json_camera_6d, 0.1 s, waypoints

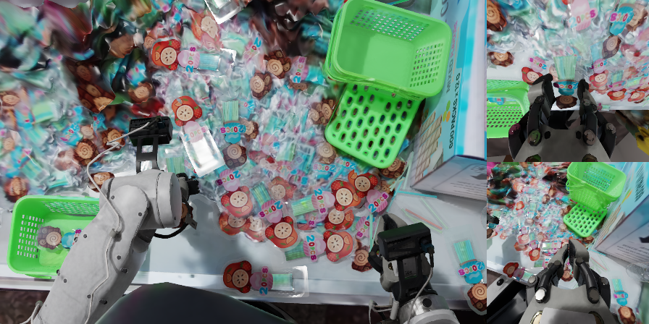R 226 95 938, -21 -78 59, 97 -22 5, 0. L -121 41 1045, 8 -7 99, 99 -10 -8, 42. Camera 1129, 0 -21 -98
{"right": {"position": [0.226, 0.095, 0.938], "rotation": [-0.093, -0.582, -0.808, 0.973, -0.225, 0.050], "gripper": 0.000}, "left": {"position": [-0.121, 0.041, 1.045], "rotation": [-0.102, -0.993, -0.059, 0.992, -0.096, -0.085], "gripper": 0.042}}

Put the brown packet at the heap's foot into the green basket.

{"right": {"position": [0.225, 0.094, 0.938], "rotation": [-0.092, -0.582, -0.808, 0.972, -0.227, 0.054], "gripper": 0.000}, "left": {"position": [-0.121, 0.035, 1.032], "rotation": [-0.037, -0.997, -0.062, 0.994, -0.031, -0.102], "gripper": 0.026}}
